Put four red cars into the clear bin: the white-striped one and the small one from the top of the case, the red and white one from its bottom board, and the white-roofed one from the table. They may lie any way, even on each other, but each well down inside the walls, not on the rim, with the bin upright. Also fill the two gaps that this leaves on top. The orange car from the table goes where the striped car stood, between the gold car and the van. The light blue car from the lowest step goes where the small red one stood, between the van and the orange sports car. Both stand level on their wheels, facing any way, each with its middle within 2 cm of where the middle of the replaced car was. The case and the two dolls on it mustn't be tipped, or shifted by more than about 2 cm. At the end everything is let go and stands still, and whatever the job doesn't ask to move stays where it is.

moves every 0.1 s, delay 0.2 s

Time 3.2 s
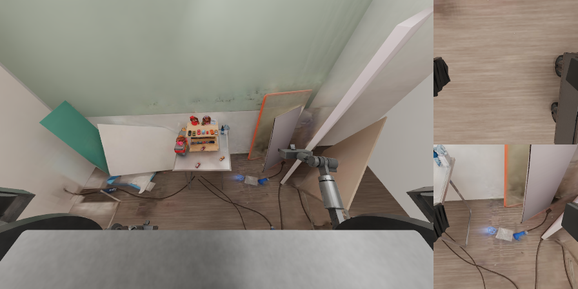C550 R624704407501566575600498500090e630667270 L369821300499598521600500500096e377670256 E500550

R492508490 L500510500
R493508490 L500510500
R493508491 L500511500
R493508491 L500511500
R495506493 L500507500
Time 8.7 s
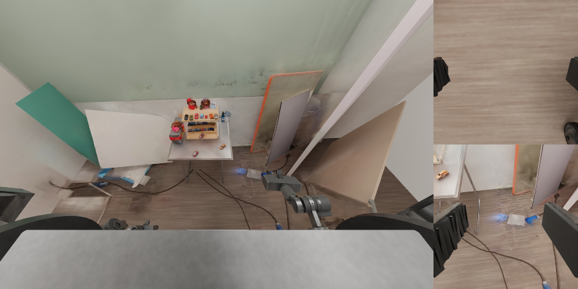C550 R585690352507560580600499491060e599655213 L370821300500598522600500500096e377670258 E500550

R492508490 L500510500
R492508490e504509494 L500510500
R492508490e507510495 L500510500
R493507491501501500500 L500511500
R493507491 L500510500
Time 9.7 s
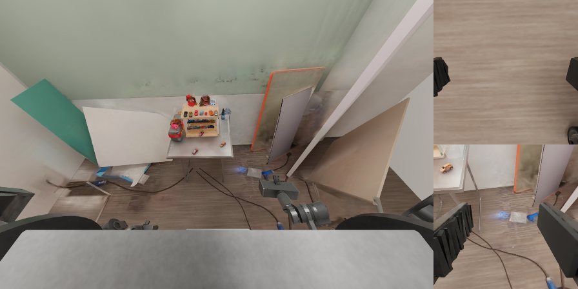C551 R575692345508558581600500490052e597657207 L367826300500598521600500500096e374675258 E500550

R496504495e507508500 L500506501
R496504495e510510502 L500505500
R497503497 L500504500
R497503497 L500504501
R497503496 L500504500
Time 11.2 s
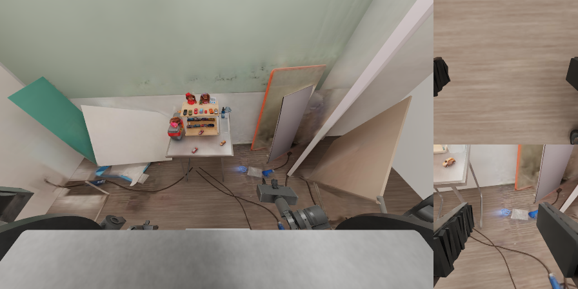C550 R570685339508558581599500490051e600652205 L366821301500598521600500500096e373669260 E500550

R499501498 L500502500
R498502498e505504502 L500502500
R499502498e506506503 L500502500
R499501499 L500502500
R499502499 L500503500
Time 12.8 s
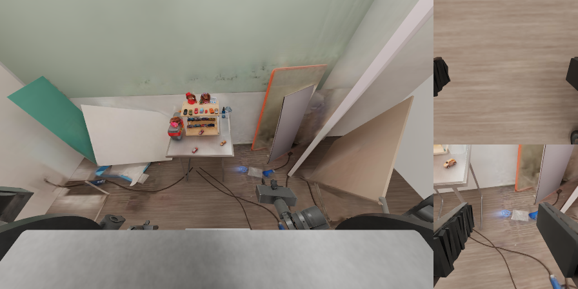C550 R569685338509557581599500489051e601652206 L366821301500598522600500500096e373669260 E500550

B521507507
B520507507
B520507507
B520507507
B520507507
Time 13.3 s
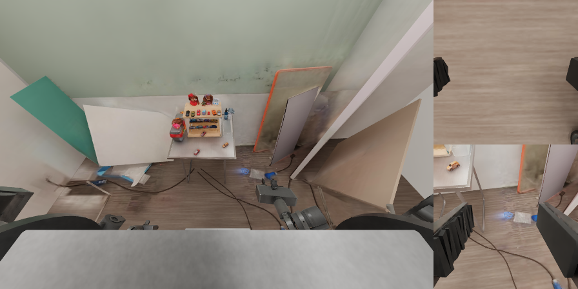C550 R571687338509557581599500490051e604655207 L368823301500598522600500501096e376672259 E500550

B521507507
B521507507
B521507507
B521507507
B520507507
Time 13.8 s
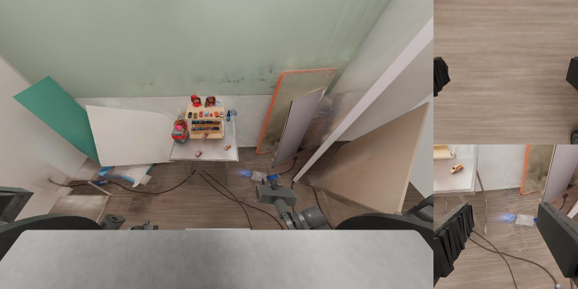C550 R572687339509557581599500489051e604655207 L368823303500598522600500500096e376672261 E500550

B520507507
B520507507
B520508507
B521508507
B521508508
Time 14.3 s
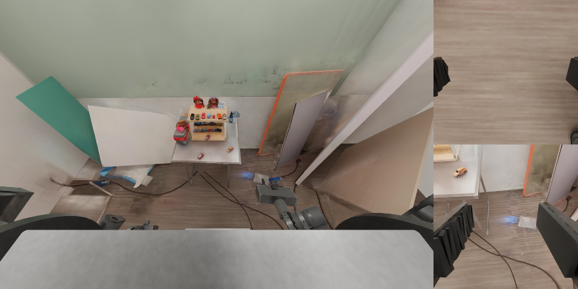C550 R570686340509557581599500490051e604653208 L367822302500598522600500500096e375670261 E500550

B521507508
B521507507
B520507507
B520507507
B520507507
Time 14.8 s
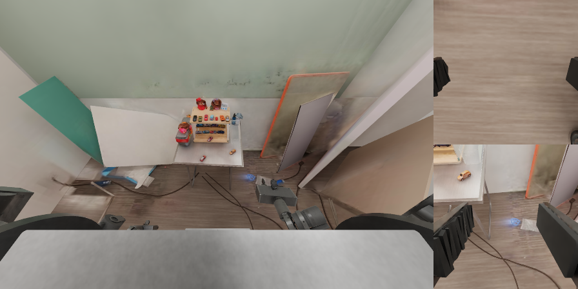C550 R572689339509557581599500489051e605657207 L369825302500598522600500500096e377674261 E500550

B520507507
B521507507
B521507507
B521507507
B521507507
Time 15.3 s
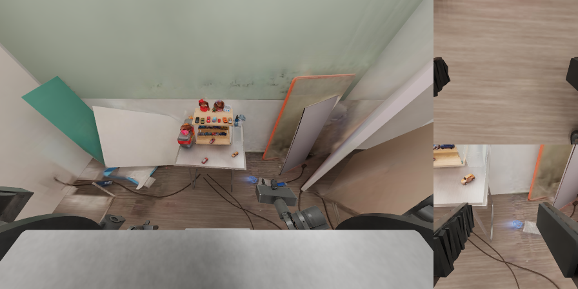C551 R573687338509557581599500489051e606655206 L370823302500598522600500500096e378672260 E500550

B520507507
B520507508
B520507508
B520507507
B520507507
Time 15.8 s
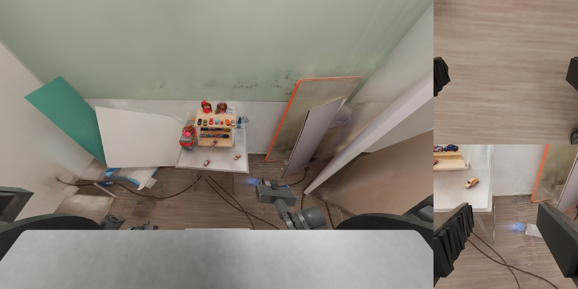C550 R568688342509557581599500489051e600656210 L364824305500598522600500500096e372673264 E500550

B521507507
B521507507
B521507507
B521507507
B520507507
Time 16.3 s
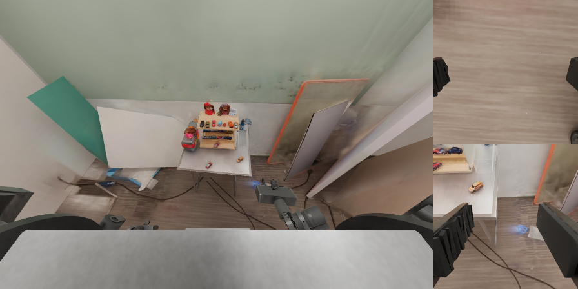C551 R572688336509557581599500489051e604655204 L368824300501598522600500500096e376673258 E500550

B520507507
B520507507
B520507507
B521507508
B521507508
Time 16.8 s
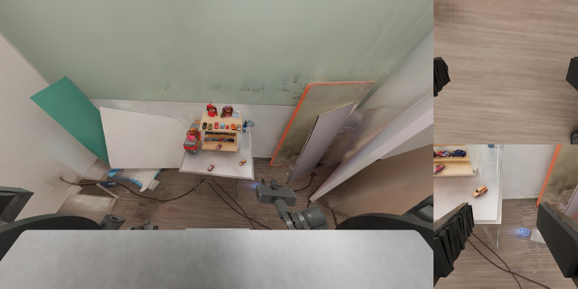C551 R573687340509557581599500489051e606655208 L370823304501598522600500500096e378672263 E500550

B521507507
B521507507
B520507507
B520507507
B520507507
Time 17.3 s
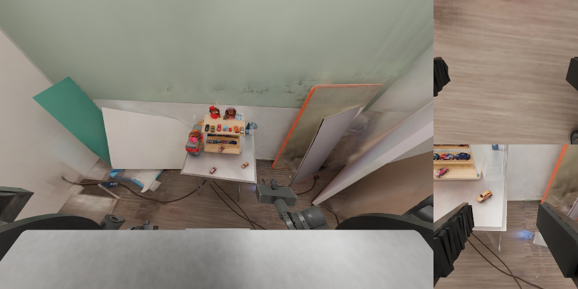C550 R566685336509557581599500489051e599653204 L363821299500598522600500500096e371670258 E500550

B520507507
B521507507
B521507508
B521507508
B521507507
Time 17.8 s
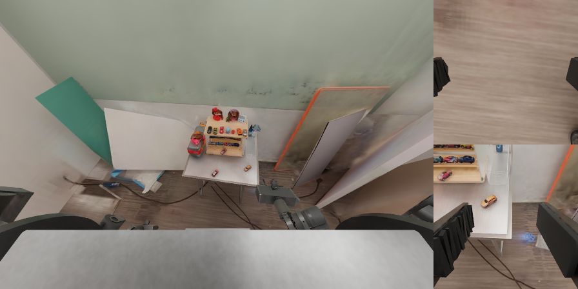C550 R572686341508557581600500491051e607653210 L370822301500598522600500501096e378671260 E500550

B521507507
B520507507
B520507507
B520507507
B520507507
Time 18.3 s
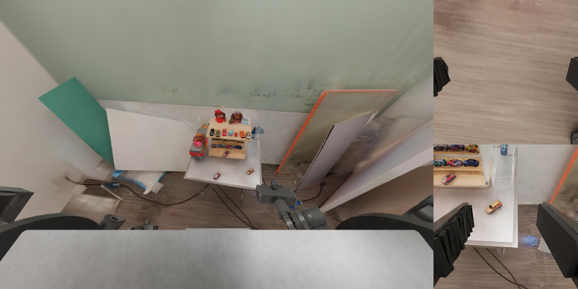C550 R571686339509557581599500489051e603654207 L368822302500598522600500500096e375671261 E500550

B521507508
B521507507
B521507507
B521507507
B521507507
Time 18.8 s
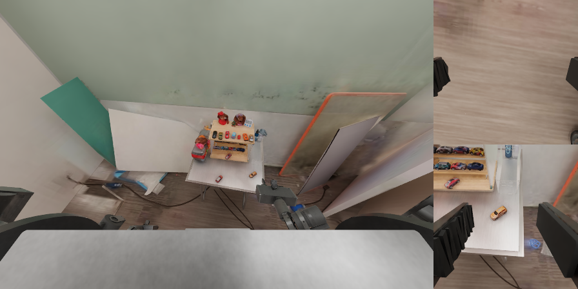C551 R572687336509557581599500489051e605655204 L369823299500598522600500500096e377672258 E500550

B520507508
B520507507
B520507507
B520507507
B521507507
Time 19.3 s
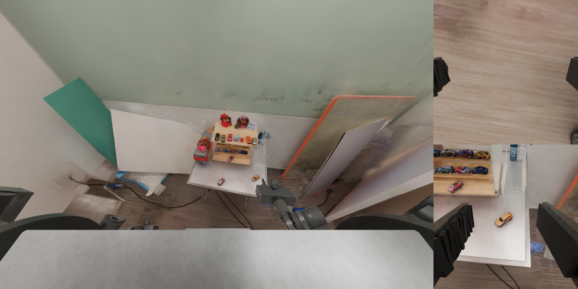C551 R571688338510557581599500488051e602656206 L367824303501598522600500499096e375673261 E500550

B521507507
B521507508
B521507508
B521507507
B520507507
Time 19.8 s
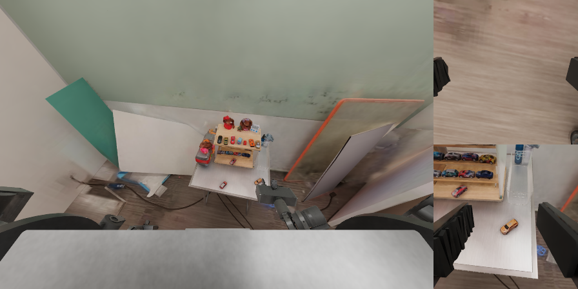C551 R572688337510557581599500488051e603656204 L368824302501598522600500499096e375673261 E500550

B520507507
B520507507
B521507507
B521507507
B521507507
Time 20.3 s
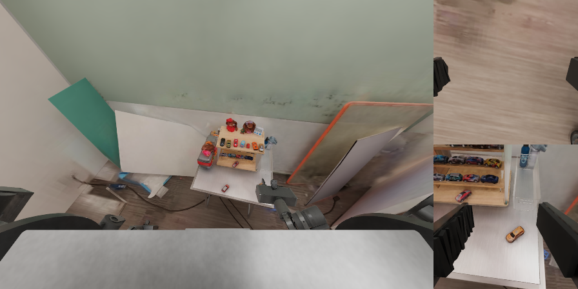C550 R570689336509557581599500490051e603656204 L367825298500598522600500501096e375673257 E500550

B521507507
B521507507
B520507508
B520507508
B520507507
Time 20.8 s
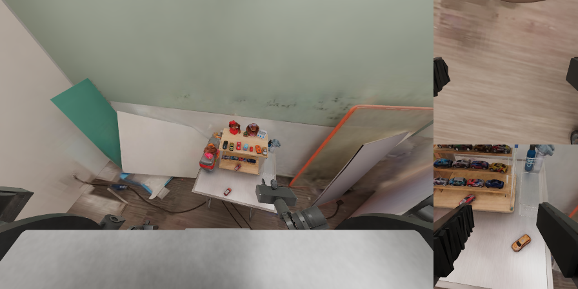C550 R568685340509557581599500489051e601653208 L365821304500598522600500500096e373670263 E500550

B521507507
B521506507
B521506507
B521507507
B521507507
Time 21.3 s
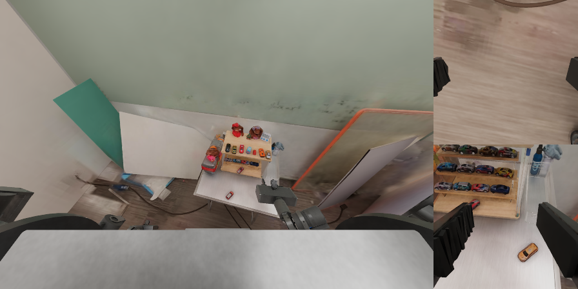C551 R570686338509557581599500489051e602654206 L366822301500598522600500500096e374671260 E500550

B520507507
B520507507
B520507508
B521507508
B521507507
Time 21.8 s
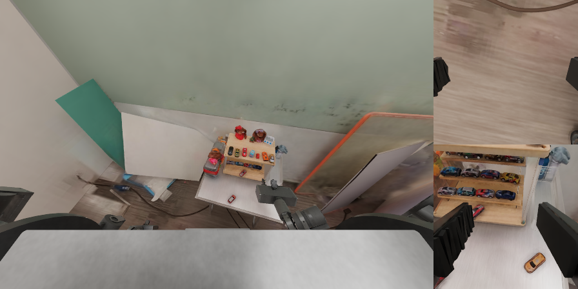C551 R572688336509557581599500489051e604656204 L368824300500598522600500500096e376673259 E500550

B521507507
B521507507
B521506507
B521506507
B520506507
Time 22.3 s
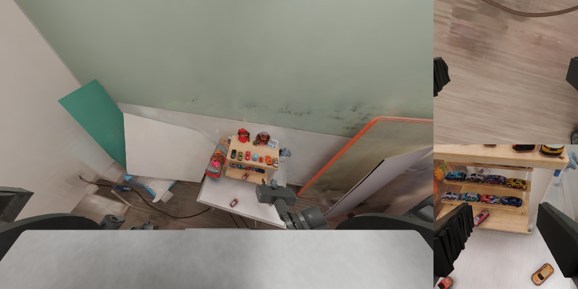C551 R570688338509557581599500489051e603655206 L367824301500598522600500500096e375673260 E500550

B516505506
B511504504
B506503503
hold
hold
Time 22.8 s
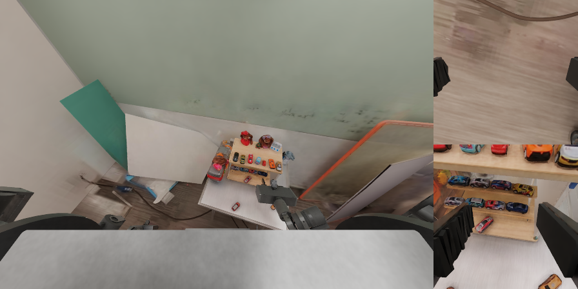C551 R571682339509557581599500489051e604649207 L368818302500598522600500500096e376666261 E500550

hold
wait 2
R498504501e499502503
R494514504498502502500e497505510
R488526508495503505500e493510520
R483534513493505506500e490513529
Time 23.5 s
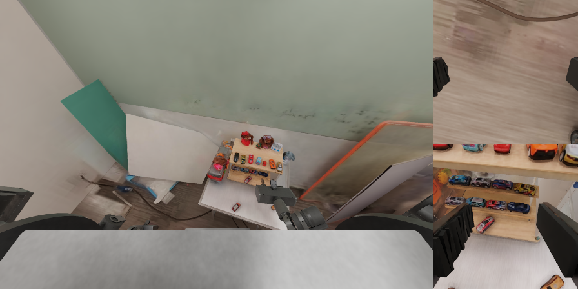C551 R570684339509558581599500488051e603650209 L368818302500598522600500500096e376666261 E500550

R481541517492507506500e487515538
R478545520491508507500e486515544
R479547522490510507500e484514550
R481545524489512507500e483511555
R483541525489513506500e483508559
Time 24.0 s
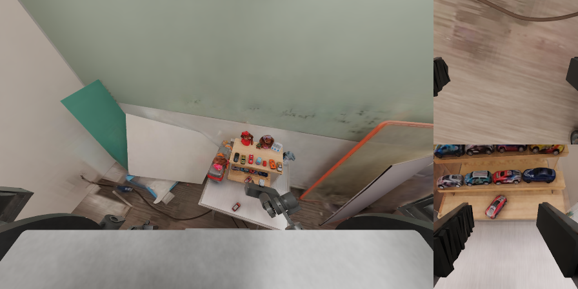C550 R560706346511572569596510474051e597656227 L368818302500598522600500500096e376666261 E500550

R487536526490514504500e483504560
R492529525490515502500e483499560
R496522523491516501500e485495558
R499516522493516500500e487492553
R502510520494514500500e488490548
